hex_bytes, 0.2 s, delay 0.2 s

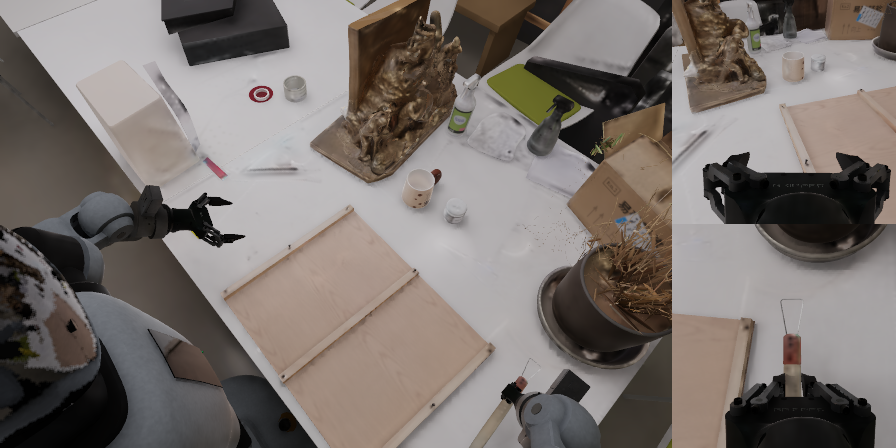R 383 951 140, 18 94 28, 72 7 -69, 19. L -240 857 537, 75 56 36, 41 3 -91, 102. Camera 1054, 0 85 52, 100 0 0

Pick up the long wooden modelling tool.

88757283A85B8AC958FFF82A85F86980883787565F
